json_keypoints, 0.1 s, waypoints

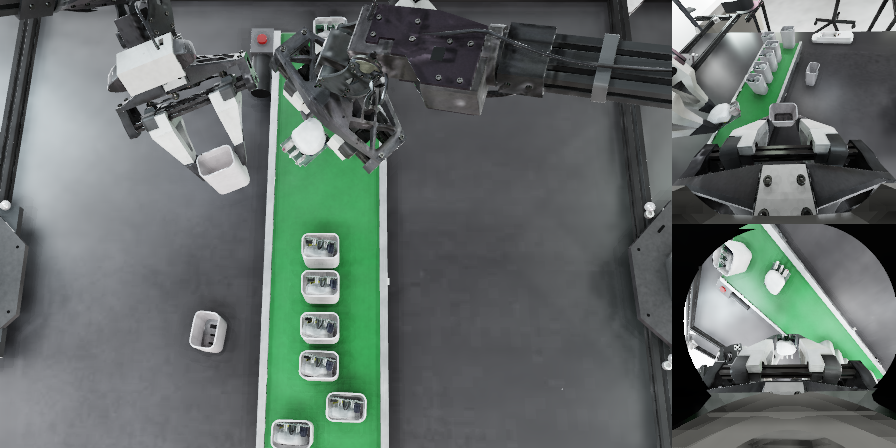R 155 4 131, 7 25 -97, -70 -68 -22, 34. L 121 121 109, -71 -35 -61, -32 93 -17, 42. Camera -155 -24 817, 28 2 -96, 0 -100 -2
{"right": {"points": [147.0, -25.7, 246.6, 174.0, 22.4, 136.7, 136.3, -14.1, 124.6]}, "left": {"points": [206.7, 163.1, 181.7, 111.3, 149.6, 103.7, 131.4, 91.7, 113.9]}}

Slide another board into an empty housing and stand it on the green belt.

{"right": {"points": [90.1, -67.1, 276.2, 104.3, 12.1, 186.5, 106.0, -4.1, 174.8]}, "left": {"points": [160.9, 178.5, 184.7, 94.1, 97.0, 126.6, 108.8, 84.2, 131.1]}}
